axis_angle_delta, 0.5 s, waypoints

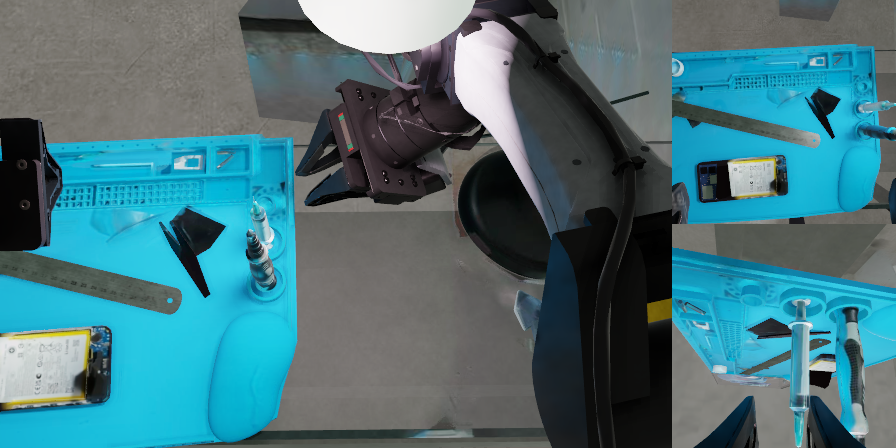R 359 15 102, -14 69 -71, -97 -25 -5, 27. L 277 221 302, 45 -1 -89, 0 -100 2, 98. Camera 101 -1 700, 34 0 -94, -1 -100 0

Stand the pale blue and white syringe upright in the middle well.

right position: -0.2 -0.5 1.6; rotation: 0.04 -0.98 0.17 1.7; gripper: 2.8
left position: 0.0 0.0 0.0
